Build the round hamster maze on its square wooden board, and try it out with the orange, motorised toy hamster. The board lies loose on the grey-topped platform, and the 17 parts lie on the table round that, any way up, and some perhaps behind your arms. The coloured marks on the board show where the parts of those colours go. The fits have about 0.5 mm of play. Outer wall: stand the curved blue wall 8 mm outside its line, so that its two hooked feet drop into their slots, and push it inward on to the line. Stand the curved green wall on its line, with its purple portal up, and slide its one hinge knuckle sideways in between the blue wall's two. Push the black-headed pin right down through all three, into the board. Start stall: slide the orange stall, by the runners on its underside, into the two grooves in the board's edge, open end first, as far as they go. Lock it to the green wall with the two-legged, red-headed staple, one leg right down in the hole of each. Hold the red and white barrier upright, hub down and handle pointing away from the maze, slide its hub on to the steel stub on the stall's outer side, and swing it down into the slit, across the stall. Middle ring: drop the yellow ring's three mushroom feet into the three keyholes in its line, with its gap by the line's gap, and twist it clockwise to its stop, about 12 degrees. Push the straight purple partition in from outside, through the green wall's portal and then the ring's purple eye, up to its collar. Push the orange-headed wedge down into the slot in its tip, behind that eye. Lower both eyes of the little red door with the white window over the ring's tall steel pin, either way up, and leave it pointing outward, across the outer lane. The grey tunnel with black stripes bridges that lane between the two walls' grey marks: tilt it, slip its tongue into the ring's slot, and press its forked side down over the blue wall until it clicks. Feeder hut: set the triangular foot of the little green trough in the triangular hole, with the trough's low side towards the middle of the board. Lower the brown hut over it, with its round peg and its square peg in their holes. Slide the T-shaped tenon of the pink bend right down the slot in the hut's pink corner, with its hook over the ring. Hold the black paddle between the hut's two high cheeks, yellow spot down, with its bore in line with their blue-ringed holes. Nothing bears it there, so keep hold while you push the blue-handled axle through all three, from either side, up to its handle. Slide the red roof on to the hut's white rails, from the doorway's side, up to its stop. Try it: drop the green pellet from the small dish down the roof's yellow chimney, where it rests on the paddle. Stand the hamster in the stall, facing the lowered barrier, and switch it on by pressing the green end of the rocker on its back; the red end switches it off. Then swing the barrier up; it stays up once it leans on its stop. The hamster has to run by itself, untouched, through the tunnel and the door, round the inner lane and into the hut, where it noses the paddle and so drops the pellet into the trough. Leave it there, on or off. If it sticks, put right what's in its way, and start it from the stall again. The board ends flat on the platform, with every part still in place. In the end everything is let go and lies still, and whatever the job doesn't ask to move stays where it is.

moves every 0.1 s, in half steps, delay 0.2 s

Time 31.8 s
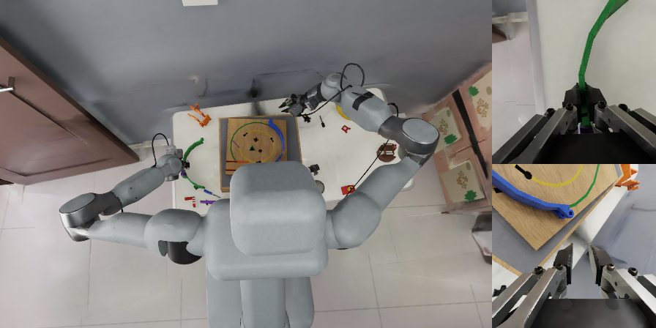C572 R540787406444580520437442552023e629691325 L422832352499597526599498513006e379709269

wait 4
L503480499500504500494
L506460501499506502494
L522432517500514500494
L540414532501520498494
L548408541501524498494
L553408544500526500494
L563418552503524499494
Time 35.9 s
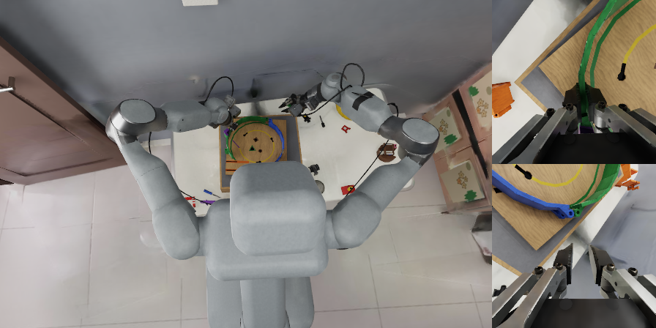C572 R540787406444580521437442552023e629691325 L485805393518597518580497440006e419673332

hold
Le521476507
Le542456515
Le553450516
L493500501e555452513
L493500501
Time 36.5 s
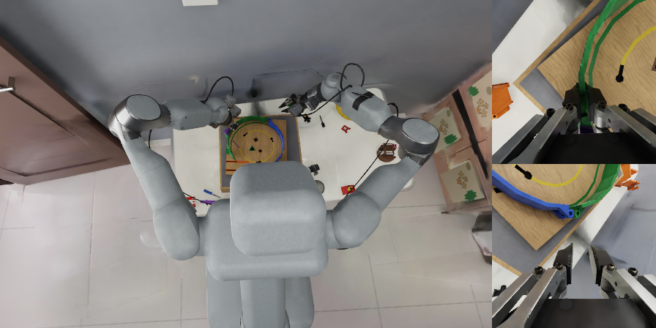C572 R540787406444580521437442552023e629691325 L486805393519596518580496440006e423668334

L493500501
hold
hold
hold
L500506500
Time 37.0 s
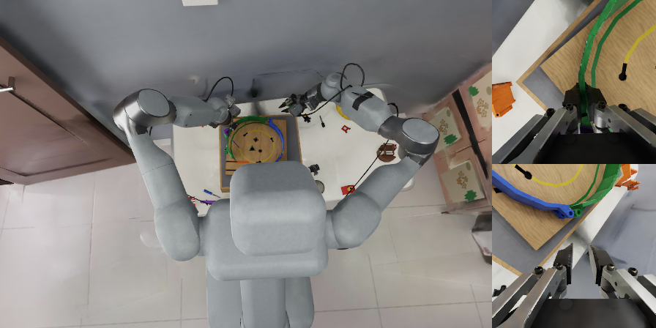C572 R540787406444580521437442552023e629691325 L485805393518597519580497440006e429663335

L500510500502502501494
L500510500
L499506497
L499506497
L498508499
L498508499
L498508499
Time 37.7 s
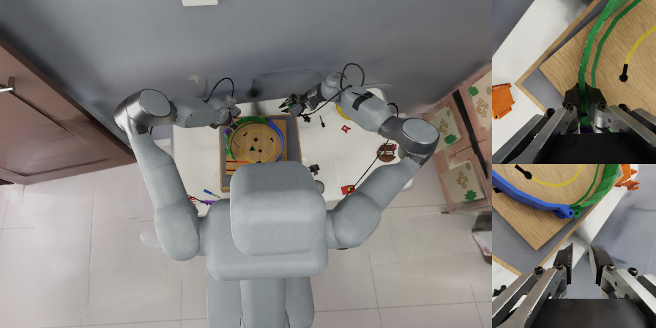C572 R540787406444580521437442552023e629691325 L486806393518597519580497440006e429663336

L499506502
L498504499
hold
hold
L500502500
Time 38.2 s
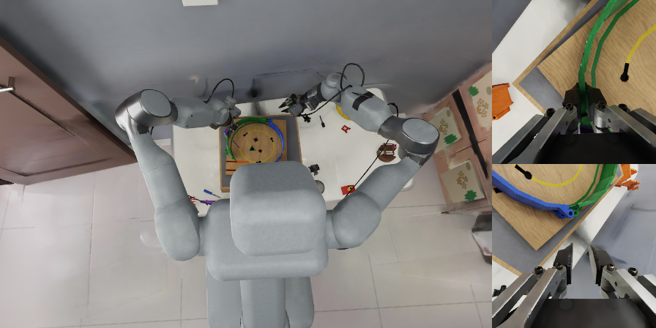C572 R540787406444580521437442552023e629691325 L486807393518597519580497440006e430664336

hold
L504502498
L506502497
L506502497
L507502495
L508502493
L508502493
L509502492
L508502493
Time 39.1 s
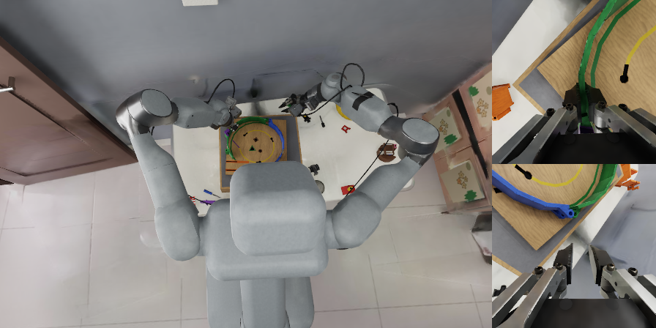C572 R540787406444580521437442552023e629691325 L486807393517597520580498440006e430664336

L512502491
L516502488
L515502490
L512502491
L508502493
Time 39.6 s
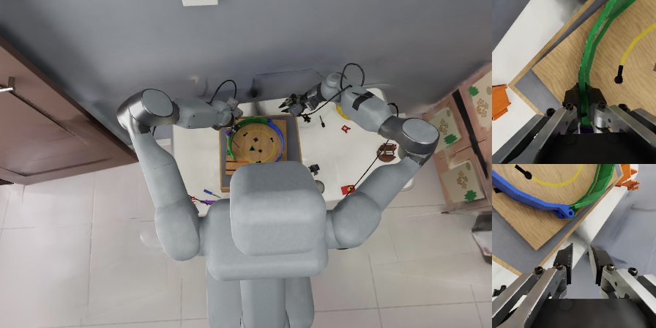C572 R540787406444580521437442552023e629691325 L488807392517597520580498440006e431664336

L508502493
L508502493
L507502495e494508499
L505502496e494508499
L502502497
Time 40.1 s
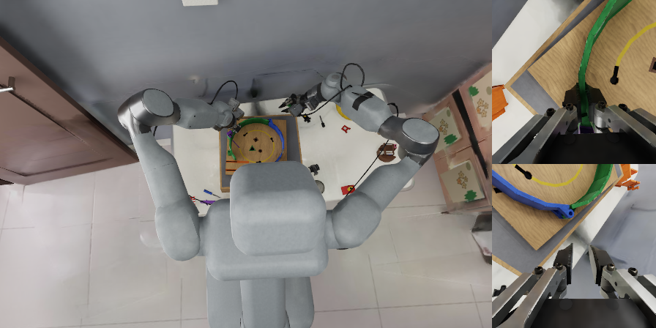C572 R540787406444580521437442552023e629691325 L489807392517597520580498440006e431664337

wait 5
L502502497
L501502494
L501502494
L500502496
hold
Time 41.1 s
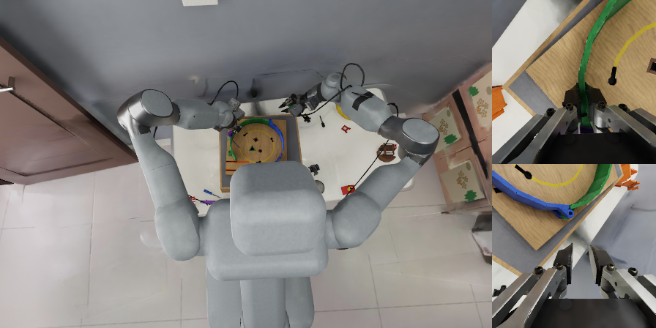C572 R540787406444580521437442552023e629691325 L490807391517597520580498440006e430665336

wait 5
L501500498500500500517
L501500498500500500517
L500500500500500500514
L497498505500498500505
L497498505
L499496506
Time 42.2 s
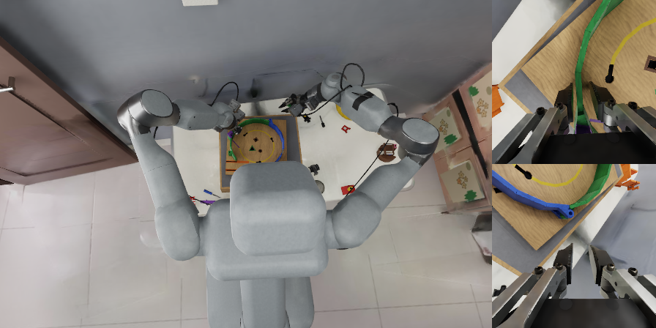C572 R540787406444580521437442552023e629691325 L490808390518597519579497439021e430665337

L499496506
L498496508
L498496508
L498496508
L498496508
L498496508
L499498506
L498498503
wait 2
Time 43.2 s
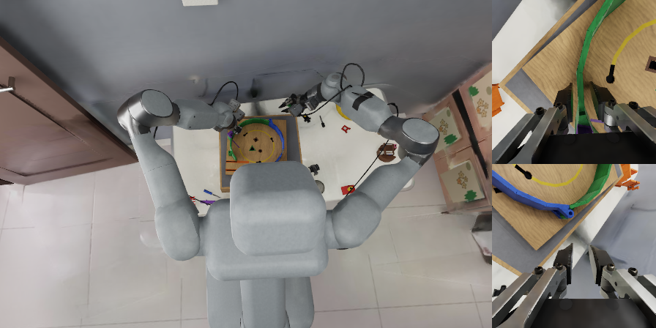C572 R540787406444580521437442552023e630692324 L490808390518597519580497440022e430665336

R520510497508498498500 L500488500
R537522496519494495500 L498478499
R553536488524492490507 L494464494
R555540485527490488507 L493454492
R555538483528490486505 L496466495
R556540481527490485500 L501482498
R554540482527490485500 L500490496
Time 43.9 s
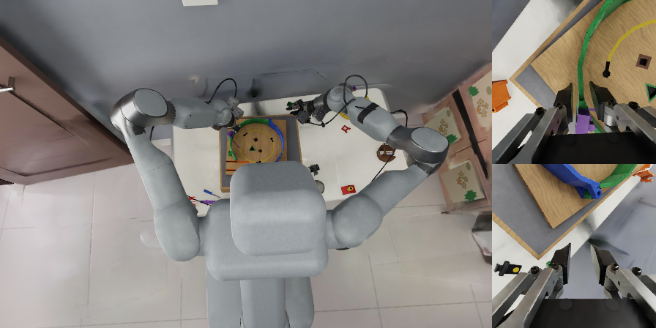C572 R552793407449579535429439534029e636693317 L488801389517597519580497440022e428660334

R556542481525490484500 L499488497
R535528483514494492500 L500490500e508484498
R536528486515494490500 L500490500e510484499
R548530493525492484500 L497490498
R561544482525492480500 L497488498
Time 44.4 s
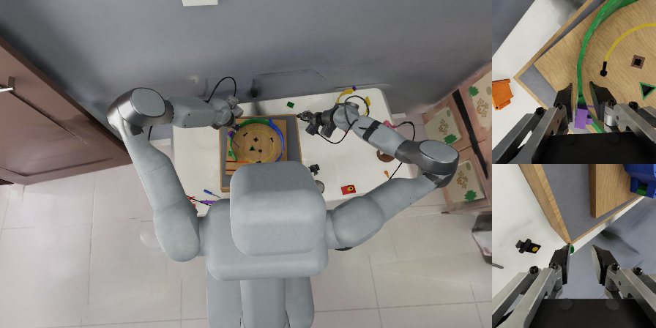C572 R565802405455575548419443515030e642694308 L488798389518597519580497440022e428657333

R559544481523490479500 L498488496
R557542484522492481500 L498486496
R561544486522494481500 L496486495
R538532485512496486500 L497490498
R542530487512496484500 L498498499e512488500
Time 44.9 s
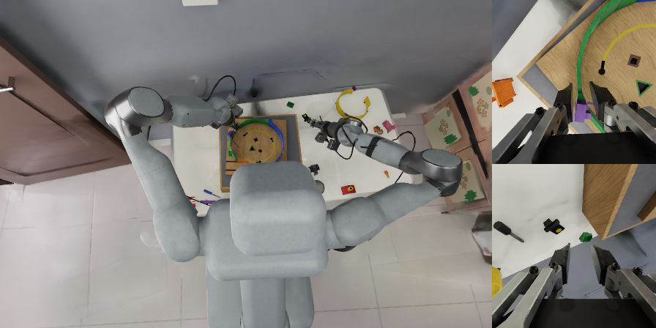C572 R580811405464569563410457495030e645695302 L488795388517597519580497440022e428655332

R553530496522494478500 L501502498e512492502
R566548485521494475500 L500506500
R564548484518496476500 L501508503
R542532491511498485500 L501508503
R531526494510498487500 L501508503
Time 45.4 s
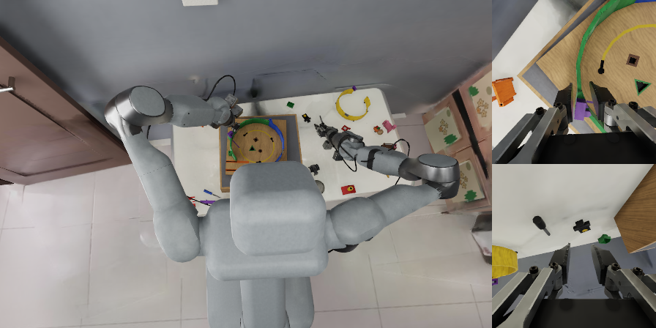C572 R593819404472562573404477484030e645698300 L488795388518597519580497440022e429653332

R532522500513498485500 L501506503
R532528493508498486500 L499506502
R528524495507500488500 L499504502
R519512499504500493500 L499504502
R510514499502500497500 L501504503
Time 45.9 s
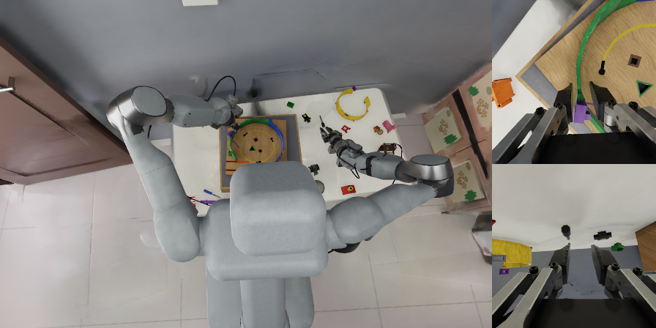C572 R602824403478558579402491480030e644701302 L488796388518597519580497440022e429654332

R510512506503500495500 L501504503
R507514504 L499504502
R508512507502500497500
R508510507505500496500 L499504502
R509512505 L499504502
